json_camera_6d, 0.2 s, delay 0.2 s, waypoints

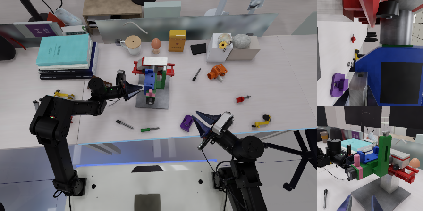R 133 36 579, -74 -63 25, 68 -66 33, 22. L -86 -78 759, 98 -17 11, 4 -39 -92, 15. Camera 793, 1 -39 -92
{"right": {"position": [0.133, 0.036, 0.579], "rotation": [0.043, -0.409, -0.912, 0.676, -0.660, 0.327], "gripper": 0.022}, "left": {"position": [-0.086, -0.078, 0.759], "rotation": [-0.205, -0.903, 0.377, 0.037, -0.392, -0.919], "gripper": 0.015}}

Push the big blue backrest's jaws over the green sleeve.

{"right": {"position": [0.133, 0.036, 0.579], "rotation": [0.052, -0.413, -0.909, 0.674, -0.658, 0.337], "gripper": 0.023}, "left": {"position": [-0.086, -0.078, 0.759], "rotation": [-0.201, -0.907, 0.370, 0.035, -0.384, -0.923], "gripper": 0.027}}
